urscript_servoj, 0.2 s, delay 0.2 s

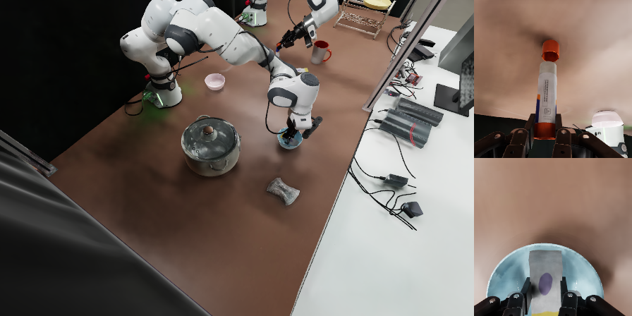R joints -11 50 21 -84 -21 129 24, 714 -453 31, -1 1 -100, -16 -99 -1, 35. L joints -31 33 -1 -100 -43 101 -43, 378 88 130, -65 -39 -65, 52 -85 -1, 26. Camera 836 -1125 857, -29 46 -84, 85 53 0
servoj([-0.2005, 0.8651, 0.3709, -1.4587, -0.3584, 2.2583, 0.4222]) # right
rq_move(153) # right
servoj([-0.5485, 0.5780, -0.0224, -1.7509, -0.7467, 1.7651, -0.7459]) # left
rq_move(180) # left

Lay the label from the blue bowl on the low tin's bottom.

servoj([-0.2603, 0.5957, 0.4797, -1.6904, -0.3142, 2.1995, 0.3065]) # right
rq_move(255) # right
rq_move(255) # left
